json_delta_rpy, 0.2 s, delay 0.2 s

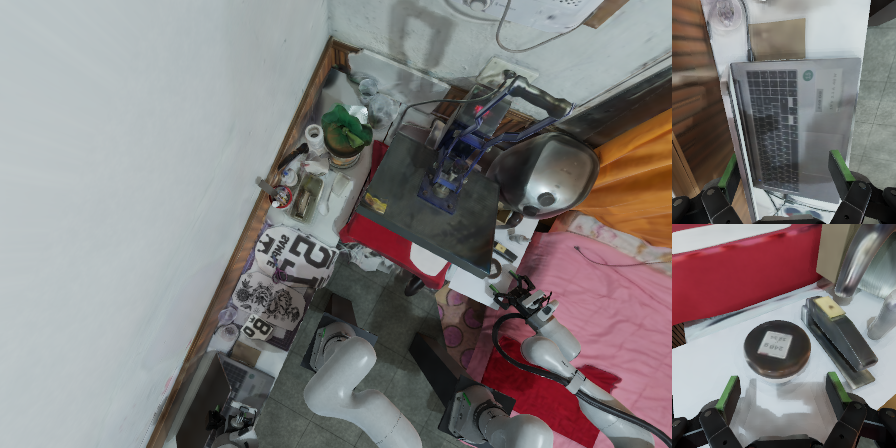R 496 -170 21, 44 77 -45, 87 -50 -1, 91. L -321 569 178, -2 27 -96, -3 -96 -27, 91. Camera 377 489 1319, 3 2 -100, 41 -91 0

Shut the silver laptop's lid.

{"right": {"position": {"x": -0.1, "y": -21.7, "z": 16.0}}, "left": {"position": {"x": -0.4, "y": -18.7, "z": -19.9}, "rotation": {"roll": -2.4, "pitch": -0.2, "yaw": -0.1}}}
